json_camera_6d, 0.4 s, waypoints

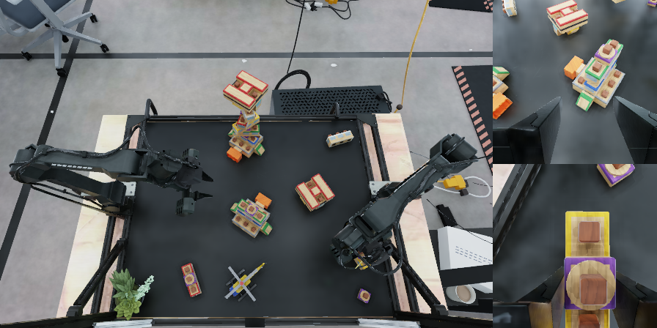R 351 278 920, 15 66 73, -89 41 -18, 31. L -111 71 858, 76 27 59, -1 91 -42, 45. Camera 1010, 0 -41 -91
{"right": {"position": [0.351, 0.278, 0.920], "rotation": [0.420, 0.628, -0.655, -0.894, 0.408, -0.183], "gripper": 0.031}, "left": {"position": [-0.111, 0.071, 0.858], "rotation": [0.648, -0.315, -0.693, -0.005, 0.908, -0.418], "gripper": 0.045}}

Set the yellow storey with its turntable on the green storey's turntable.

{"right": {"position": [0.351, 0.253, 0.865], "rotation": [0.422, 0.628, -0.654, -0.894, 0.409, -0.185], "gripper": 0.000}, "left": {"position": [-0.111, 0.071, 0.858], "rotation": [0.648, -0.315, -0.694, -0.005, 0.908, -0.418], "gripper": 0.046}}
